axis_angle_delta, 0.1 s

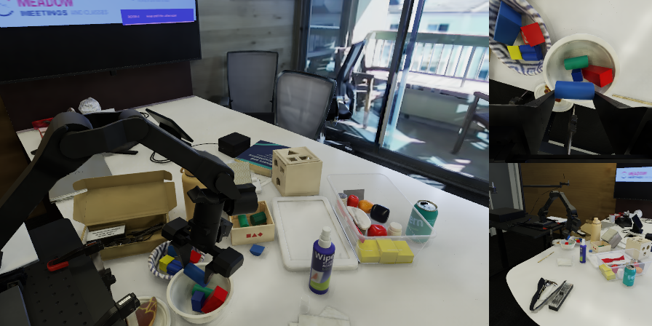R 365 -73 114, -24 7 -97, 25 -96 -13, 55. Camera 126 -509 638, 59 66 -46, 74 -67 -1

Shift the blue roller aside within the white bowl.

position: -1.2 -0.3 0.2; rotation: 0.59 0.80 -0.10 5.0; gripper: 4.9
